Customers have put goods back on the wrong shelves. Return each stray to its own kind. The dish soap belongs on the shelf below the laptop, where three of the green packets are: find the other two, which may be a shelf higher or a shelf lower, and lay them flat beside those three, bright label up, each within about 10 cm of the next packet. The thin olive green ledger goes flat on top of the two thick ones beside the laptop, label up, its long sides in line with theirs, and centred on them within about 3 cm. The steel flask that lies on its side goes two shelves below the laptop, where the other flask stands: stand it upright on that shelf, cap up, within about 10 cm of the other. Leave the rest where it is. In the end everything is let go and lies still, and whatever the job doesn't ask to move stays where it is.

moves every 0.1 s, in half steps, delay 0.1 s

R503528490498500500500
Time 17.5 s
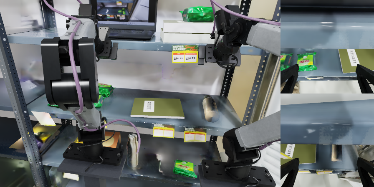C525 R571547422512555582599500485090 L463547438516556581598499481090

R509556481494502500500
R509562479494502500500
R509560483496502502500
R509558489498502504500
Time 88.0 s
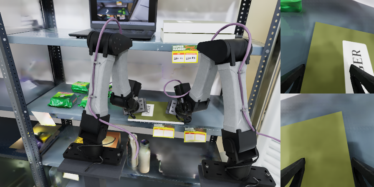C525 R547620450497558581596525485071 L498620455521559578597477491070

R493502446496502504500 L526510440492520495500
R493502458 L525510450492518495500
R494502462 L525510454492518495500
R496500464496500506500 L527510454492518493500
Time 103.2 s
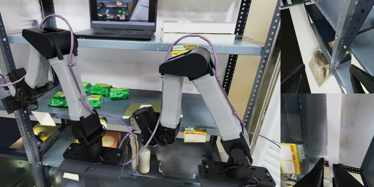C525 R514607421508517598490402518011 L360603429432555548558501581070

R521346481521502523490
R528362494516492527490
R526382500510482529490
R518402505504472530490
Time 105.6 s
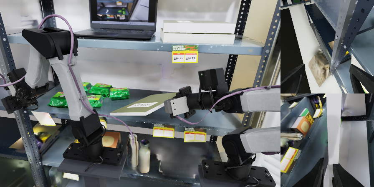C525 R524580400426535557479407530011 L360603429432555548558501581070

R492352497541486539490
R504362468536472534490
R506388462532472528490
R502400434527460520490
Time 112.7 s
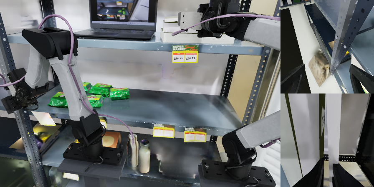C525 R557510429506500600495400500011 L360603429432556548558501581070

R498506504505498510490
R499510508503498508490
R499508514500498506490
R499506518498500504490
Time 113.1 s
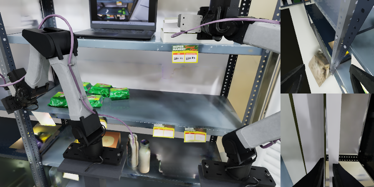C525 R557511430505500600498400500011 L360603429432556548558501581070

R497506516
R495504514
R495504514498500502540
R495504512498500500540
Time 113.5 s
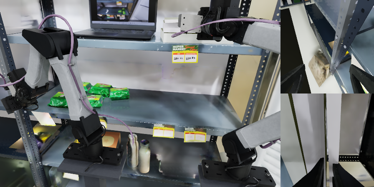C525 R557510430505498600500400498021 L360603429432556548558501581070

R495510512496500498534
R495538516484500493507
R495542516484500493500
R495540514484500493500
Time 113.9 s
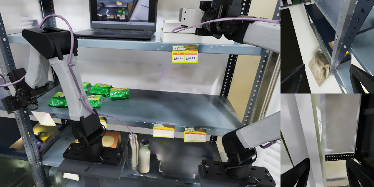C525 R557506430506493600503400493056 L360603429432556548558501581070

R495540512484500493500
R495540510484500493500
R494538492486500493500
R492538476486500493500
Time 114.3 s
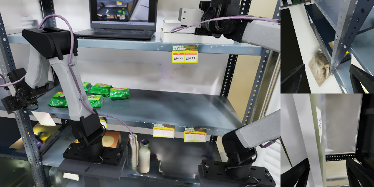C525 R557506431506494600503400494056 L360603429432556548558501581070

R493538450486500493500
R494538432486500493500
R512548435484502503500
R533556448481506511500
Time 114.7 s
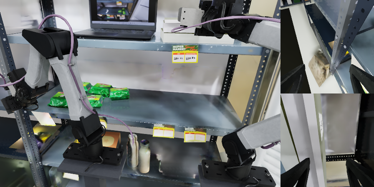C525 R555504421502493600506400493056 L360603429432556548558501581070

R550582461471508518500
R550604465465504522500
R531602480465502512500
R521602479465498514500
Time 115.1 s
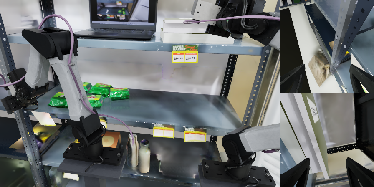C525 R566506413508496600522403494056 L360603429432556548558501581070

R515598481465494514500
R519596479467494516500
R513584483473496510500
R503582488472494506500
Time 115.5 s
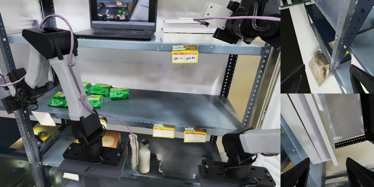C525 R570510409508501600534406499056 L360603429432556548558501581070

R499584492470492504500
R503582492470494504500
R505578492472496504500
R499574492474494504500
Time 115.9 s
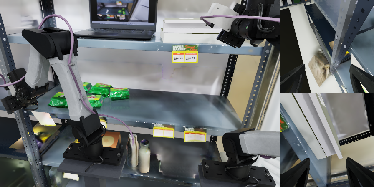C525 R572513407506505600539408502056 L360603429432556548558501581070

R501572492476494504500
R503570492476494504500
R502570494476494502500
R494570498476492500500
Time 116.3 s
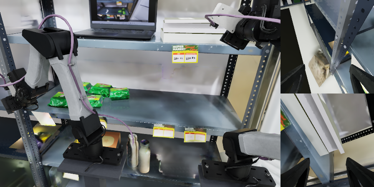C525 R574514405506507600544410503056 L360603429432556548558501581070

R488568503476492498500
R488566503476494498500
R492564505478496495500
R494562504478498495500
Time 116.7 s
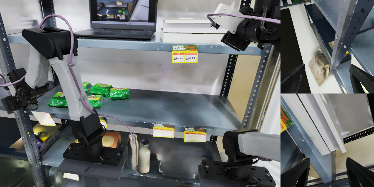C525 R574515405504508600545411506056 L360603429432556548558501581070

R494560504478498495500
R496554502482498495500
R498538502486498497500
R500520500492500499500
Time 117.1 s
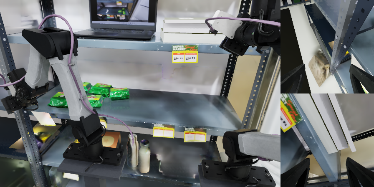C525 R573522405503516599543411513056 L360603429432556548558501581070

R500504498
hold
R502494500
R502494500
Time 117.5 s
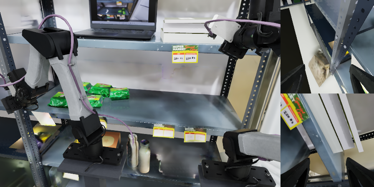C525 R573523405502518598543411516056 L360603429432556548558501581070

R502494500
R502494500
R502494500
R502494500
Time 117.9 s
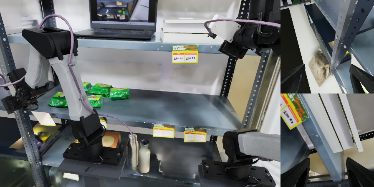C525 R573523405503518598543411515056 L360603429432556548558501581070

R500494500
R500494500
R487482513505498488460
R473470524510498473460
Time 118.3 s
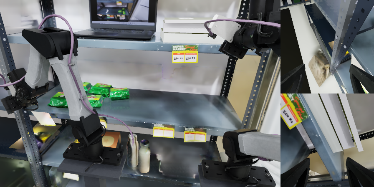C525 R571522405502517598541410515028 L360603429432556548558501581070

R460458531514500463462
R462454534515508457483
R466448530517514455500
R470444526519520455500
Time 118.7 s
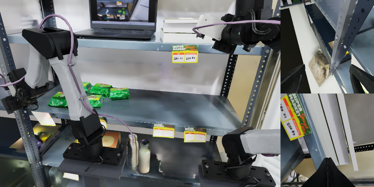C525 R562519410498514599523404514000 L360603429432556548558501581070

R487454517516518467500
R493458518514520473500
R497462518513518479500
R489462519511514479500
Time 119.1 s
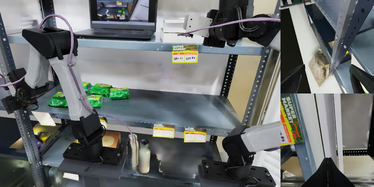C525 R557514414506507600507400506000 L360603429432556548558501581070

R483470517509508481500
R491476513507506488500
R501480512505504492500
R505482514504504496500
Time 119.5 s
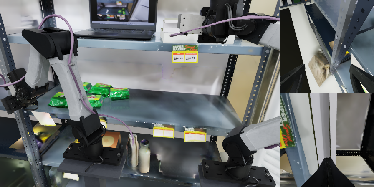C525 R554512416509504600502400504000 L360603429432556548558501581070

R505486518
R503490520
R499494520
R497492518
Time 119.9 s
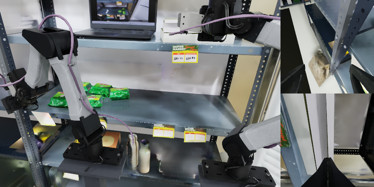C525 R556511418512504599501400504000 L360603429432556548558501581070

R495490512504494500500
R495490508504494500500
R496490504
R496494502
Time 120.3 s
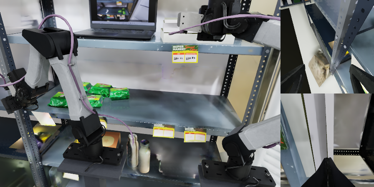C525 R555511419511503599502400503000 L360603429432556548558501581070

R498496502
R498496502
hold
hold
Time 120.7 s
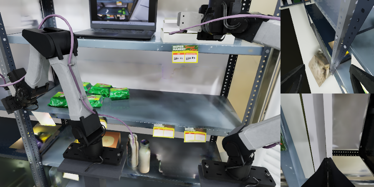C525 R555510420510503599501400503000 L360603429432556548558501581070

hold
hold
hold
hold
